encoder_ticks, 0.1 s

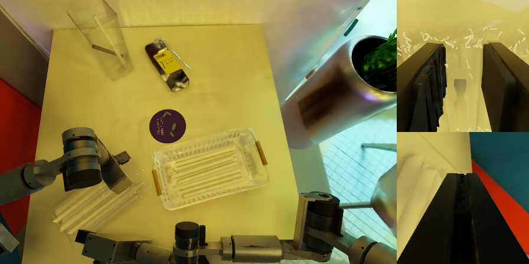R joints 134 -112 -145 -68 11 27 -70, 162 233 65, 24 88 -41, 11 39 91, 0. L joints 41 96 -46 -86 -41 110 -23, 318 153 51, -5 5 -100, -82 -57 1, 22. Camera 190 -35 750, 32 -8 -94, -9 -99 5
3575,779,393,1275,2170,2357,1246,0,2513,3143,1526,1070,1581,3298,1784,22

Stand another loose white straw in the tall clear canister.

3579,778,396,1273,2177,2376,1245,0,2513,3125,1547,1060,1561,3285,1766,22
